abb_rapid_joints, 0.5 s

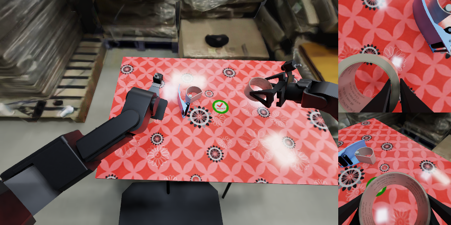R joints -15 54 24 -81 -48 38 19, 562 -323 141, 60 60 -53, 70 -71 0, 82. L joints 23 -19 -55 106 20 38 -83, 495 64 99, 38 -12 -92, -33 -94 -1, 14. Torso joints 47. Base. Camera 214 27 576, 49 -3 -87, -2 -100 2
T_ROB_R: MoveAbsJ [-14.6,53.5,24.0,-80.5,-47.9,37.9,18.8], vmax, fine, tool0;
T_ROB_R: g_MoveTo 82.1;
T_ROB_L: MoveAbsJ [23.4,-19.4,-55.3,105.7,19.9,38.2,-82.8], vmax, fine, tool0;
T_ROB_L: g_MoveTo 13.6;
Set_torso [47.2];
Set_base [0.0,0.0,0.0];

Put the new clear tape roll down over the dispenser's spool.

T_ROB_R: g_MoveTo 40.9;
T_ROB_L: MoveAbsJ [32.2,-17.0,-59.3,102.2,33.4,25.6,-74.5], vmax, fine, tool0;
T_ROB_L: g_MoveTo 0.0;
